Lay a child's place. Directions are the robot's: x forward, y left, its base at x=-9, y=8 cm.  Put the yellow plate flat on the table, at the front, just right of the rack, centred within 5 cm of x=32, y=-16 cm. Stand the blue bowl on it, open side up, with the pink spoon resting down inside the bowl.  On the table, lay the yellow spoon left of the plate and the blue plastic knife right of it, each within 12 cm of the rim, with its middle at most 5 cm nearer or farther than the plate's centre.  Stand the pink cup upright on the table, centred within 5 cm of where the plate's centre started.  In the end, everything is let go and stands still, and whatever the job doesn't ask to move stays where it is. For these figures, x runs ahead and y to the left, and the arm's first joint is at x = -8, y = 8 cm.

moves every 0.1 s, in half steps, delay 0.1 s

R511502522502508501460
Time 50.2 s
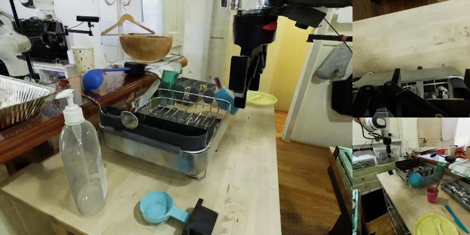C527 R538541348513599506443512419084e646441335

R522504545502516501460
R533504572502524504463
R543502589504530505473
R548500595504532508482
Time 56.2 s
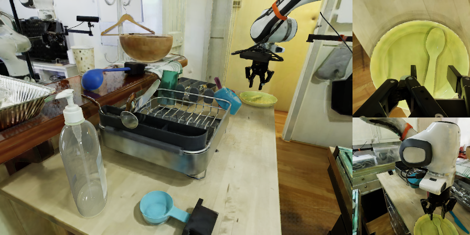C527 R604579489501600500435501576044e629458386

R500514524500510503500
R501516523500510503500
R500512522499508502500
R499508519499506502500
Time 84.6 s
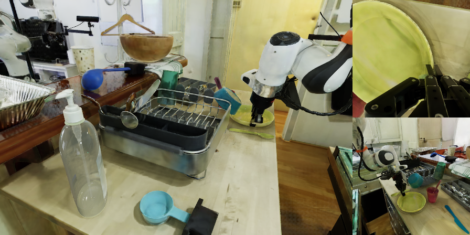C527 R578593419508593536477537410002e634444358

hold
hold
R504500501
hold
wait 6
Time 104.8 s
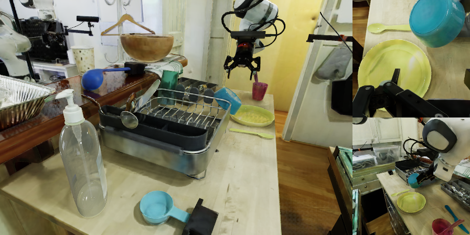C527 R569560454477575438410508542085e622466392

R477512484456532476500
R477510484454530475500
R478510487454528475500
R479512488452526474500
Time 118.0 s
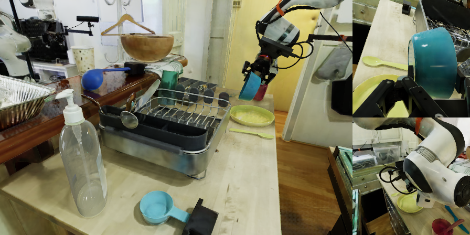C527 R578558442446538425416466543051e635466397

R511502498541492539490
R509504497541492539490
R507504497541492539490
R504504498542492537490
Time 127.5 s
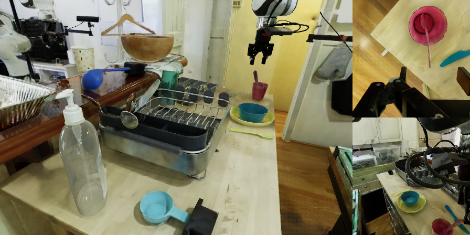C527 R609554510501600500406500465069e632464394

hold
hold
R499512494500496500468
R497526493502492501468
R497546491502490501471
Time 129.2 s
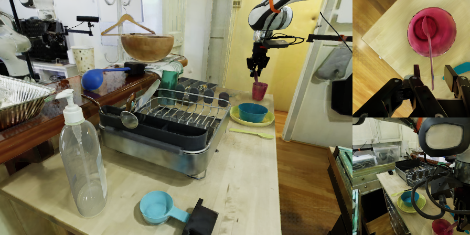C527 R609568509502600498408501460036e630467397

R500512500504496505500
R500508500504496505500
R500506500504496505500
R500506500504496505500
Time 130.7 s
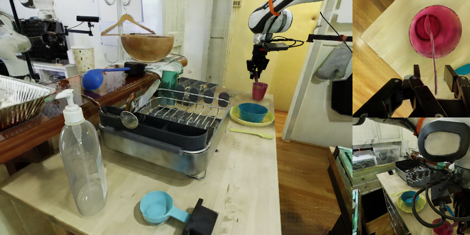C527 R609571510501600500409501458036e631467397

R498494496
R496494495
R496494495
R497494493
R499494494
R499494494
R499494494
R499494494
R497494493
R499494494500500503464
R498496496502500501464
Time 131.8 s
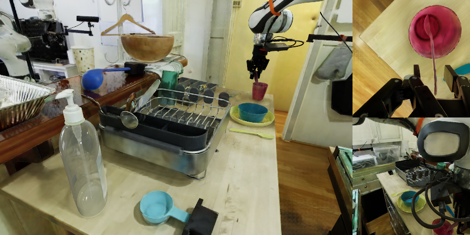C527 R609571509501600500409500458034e631467397

R500498497500500500468
R500498497500500500477
R500498497500500500487
hold
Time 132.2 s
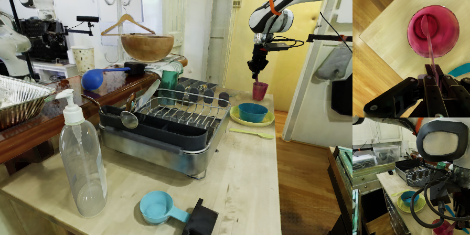C527 R609570509500600500409500458005e631467397

hold
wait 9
R498484503
R497466508
R495426514
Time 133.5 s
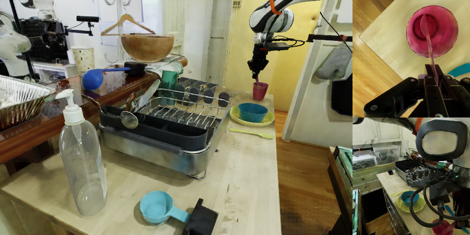C527 R609570509500600500409500458004e631466396

R493392517
R494362515
R496346512
R487390484487498498496
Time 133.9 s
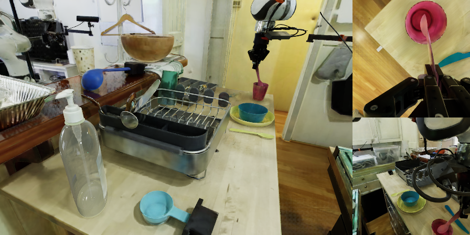C527 R607555511498600502410499457004e632464394

R478438455480494498496
R468482441475492497496
R459514433474492499496
R455526427473490501496
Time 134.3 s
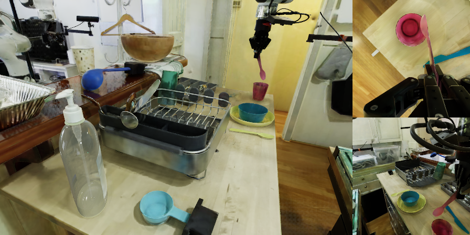C527 R603543504498600494411495455004e633461392

R455532425472490502496
R468528441479492502496
R469528439479492502496
R466528433476492503496
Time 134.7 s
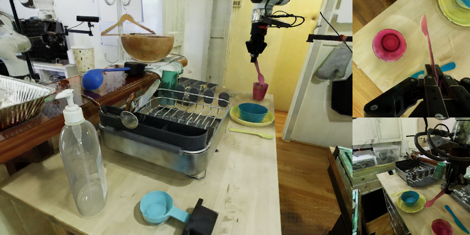C527 R597547494497598482413488451004e631461391

R462530422473490503496
R470524438479492502496
R469524437479492502496
R468526431478492504496
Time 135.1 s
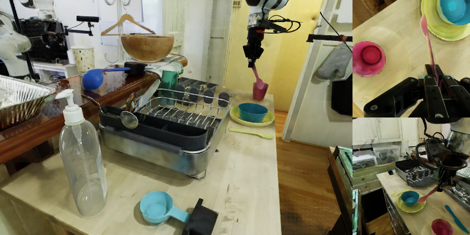C527 R591551484495596472416481449004e630462391

R462528422475492504496
R470522438479494502496
R470522435479492502496
R468524431478492504496
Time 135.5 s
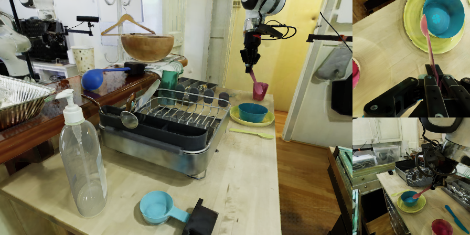C527 R585555474494592462419473448004e629462391

R463528423475492504496
R472522439481494503496
R473534444481494503496
R475546446481494503496
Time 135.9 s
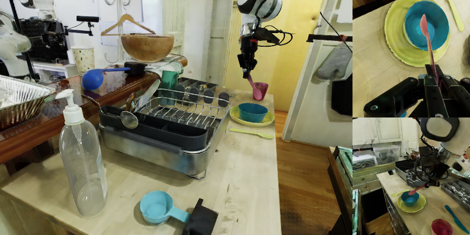C527 R580559463493588453422465447004e628462391

R479546453483494503496
R486558471487496501496
R492562490491498499496
R496552502
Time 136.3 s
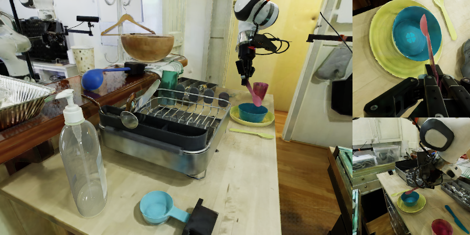C527 R577566455493584446425460447004e627463391

R496552509
R495546511
R495544511
R495540511
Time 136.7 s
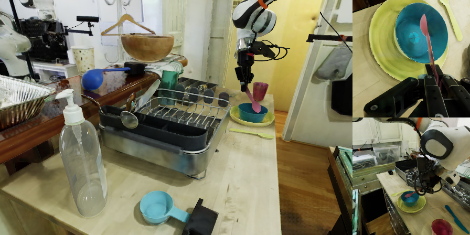C527 R577571455493583445425459448004e626465393

R495534511
R493530510
R493530510
R493530510
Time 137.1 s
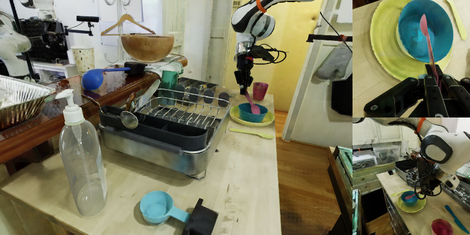C527 R577575455493583445425459448004e626466394

R496530509
R496526509
R496520509
R495516511
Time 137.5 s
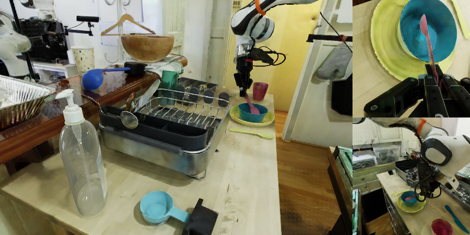C527 R577577455493583445425459448004e626467395

R495512511
R496510509
R496508509
R496508509
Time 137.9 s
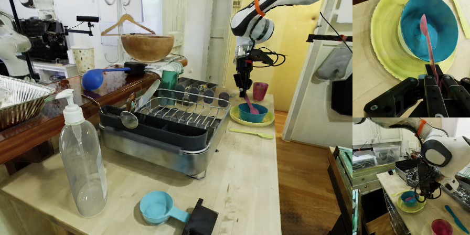C527 R577578455493583445425459448004e626467395

R496508509
R496508509
R496506509
R498504510
R499502509
R499500509
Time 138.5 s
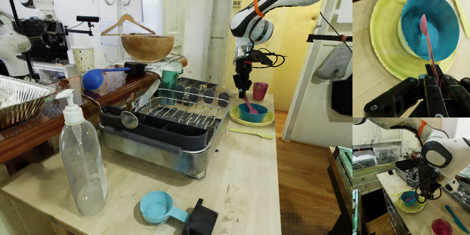C527 R576579455493583445425459448004e625468396

R500498507
R500498507
R500498507
R500498507
R501498506
R501498506
R501500506
R501500506
R501500506
R501498506
R501498506
R501498506
R501498506
R499498504
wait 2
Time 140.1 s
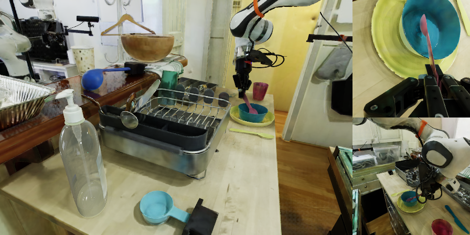C527 R576579456493583445425459448004e625468396

hold
hold
hold
hold
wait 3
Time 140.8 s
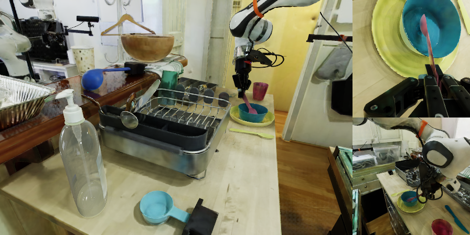C527 R576579457493584445425460448004e625468396

R502498497500500500540
R503498500500500500540
R504488505500500500539
R502480511500500500530
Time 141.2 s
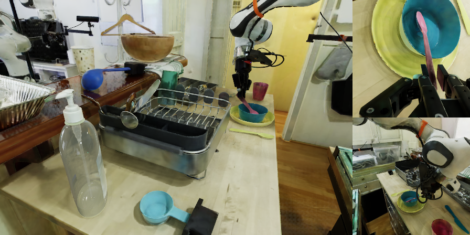C527 R576579457493583445425460448021e625468396

R505452535501504498521
R505430555503508495512
R505442569508520486500
R502462574512530479500
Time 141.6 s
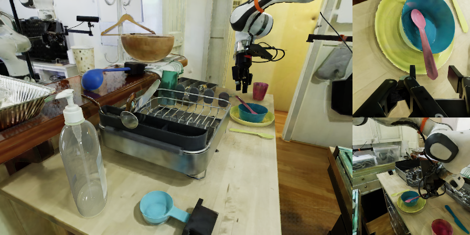C527 R576572461493584446422461450046e625468396

R501492569514538476500
R500514563515540471500
R500524563518542471500
R499528565521542470500
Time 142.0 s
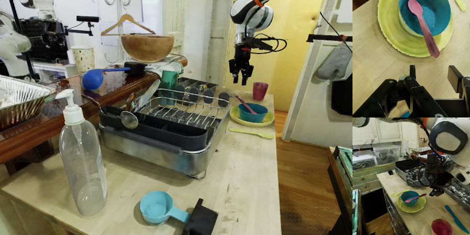C527 R576568470492588452410473465046e624470397

R499526568522544472500
R500524566521544473500
R502522567522546476500
R504522568522546476500
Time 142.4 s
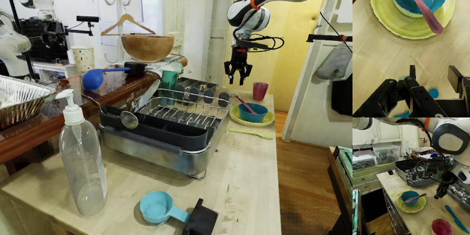C527 R575571478493592461402487486046e621472398

R504522568523546477500
R504522568523546477500
R502522567522546479500
R503522566523548482500
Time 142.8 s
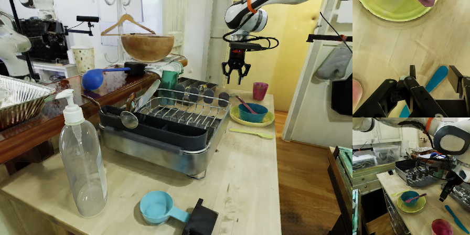C527 R574573487495596471401497510046e619474398

R503522566523548482500
R504524564523548484500
R506528558523548484500
R505530552522548486500
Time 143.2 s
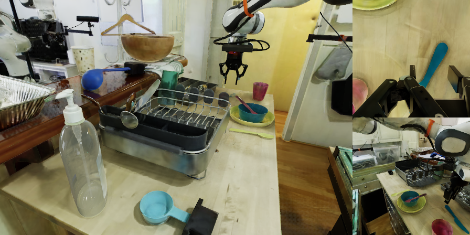C527 R573576495496598482406503535046e616476399

R508526537517534490500
R509528528516530491500
R511528522516528491500
R515528518515528493500
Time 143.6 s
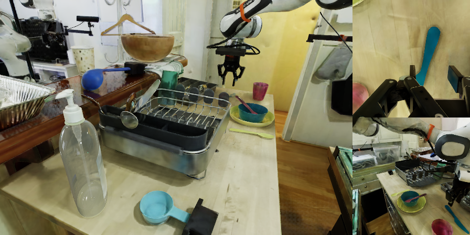C527 R572579500497599490415503553046e614478398

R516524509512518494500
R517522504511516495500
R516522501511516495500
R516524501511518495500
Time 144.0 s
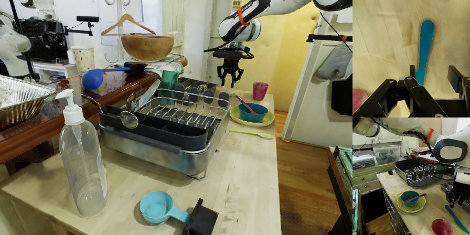C527 R571582502498600495422502563046e612478398

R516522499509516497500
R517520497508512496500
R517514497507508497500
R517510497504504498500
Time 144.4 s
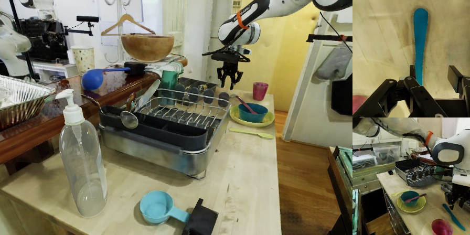C527 R571584502499600498427501569046e611478397

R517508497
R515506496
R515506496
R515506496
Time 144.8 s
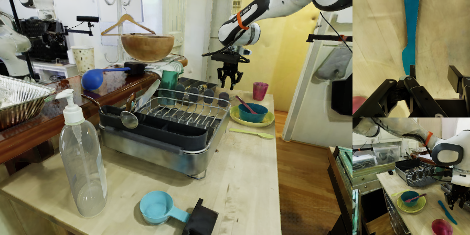C527 R572584503499600498428501570046e611478397

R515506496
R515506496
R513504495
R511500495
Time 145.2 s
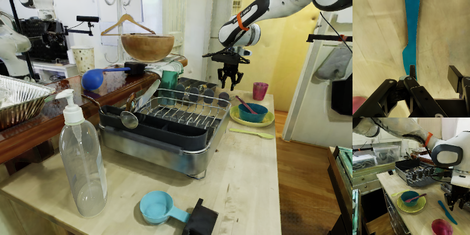C527 R573585503500600499428501570046e611478397

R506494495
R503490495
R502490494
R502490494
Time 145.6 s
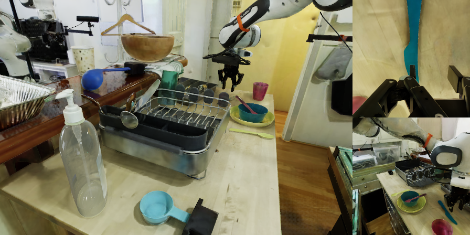C527 R573586503500600499428501570046e611478397

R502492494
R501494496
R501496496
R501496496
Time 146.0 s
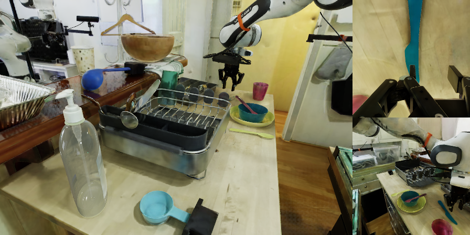C527 R574585503500600499428501570046e611477397

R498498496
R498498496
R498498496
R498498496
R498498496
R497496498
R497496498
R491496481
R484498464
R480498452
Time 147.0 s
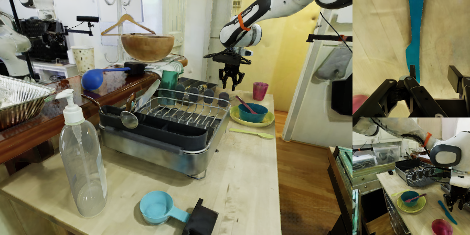C527 R574585502500600500428501570046e611477396

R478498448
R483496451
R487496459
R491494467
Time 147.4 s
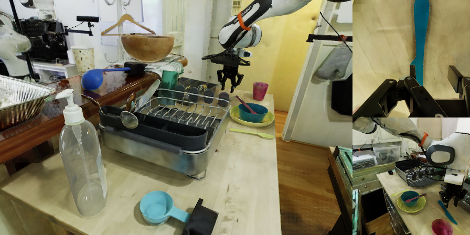C527 R570586495500600500428501569046e611473393

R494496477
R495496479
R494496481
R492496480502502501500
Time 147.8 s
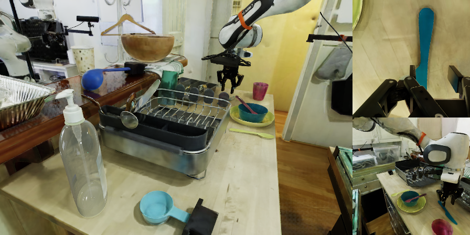C527 R569585492500600499428501569046e611471391

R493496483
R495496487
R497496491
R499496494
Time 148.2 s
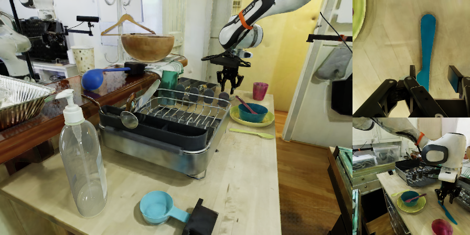C527 R569586490500600500428500570046e611470389

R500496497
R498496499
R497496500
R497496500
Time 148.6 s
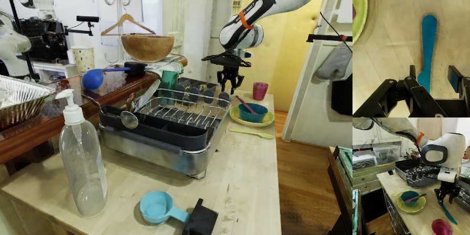C527 R569585489500600500429500570046e611469389

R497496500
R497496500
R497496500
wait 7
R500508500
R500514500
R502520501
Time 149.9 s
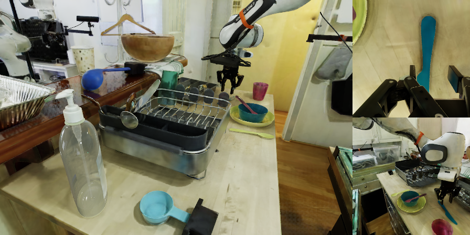C527 R568585489500600500429500570046e611469389

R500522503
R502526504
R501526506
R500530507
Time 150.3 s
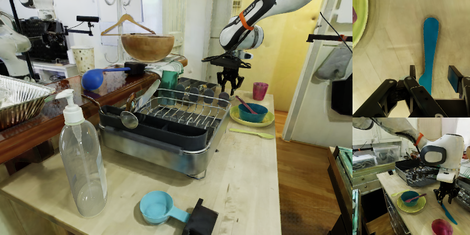C527 R569587488500600500429500570046e611469389

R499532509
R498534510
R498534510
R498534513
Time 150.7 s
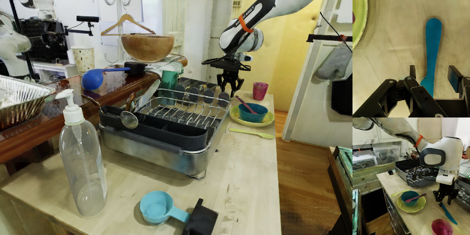C527 R569589488500600500428500570046e611470389

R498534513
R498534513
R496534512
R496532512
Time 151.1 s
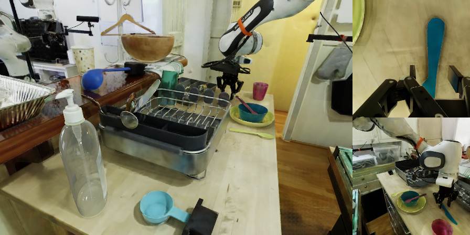C527 R569592488501600500428500570046e610471390

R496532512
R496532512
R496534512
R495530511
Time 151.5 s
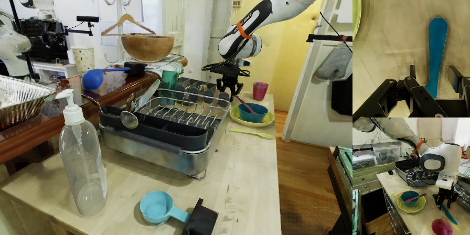C527 R569595488501600500428501570046e609472391

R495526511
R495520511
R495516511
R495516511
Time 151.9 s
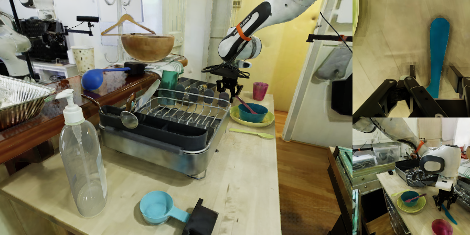C527 R569597488501600501428501570046e609473391

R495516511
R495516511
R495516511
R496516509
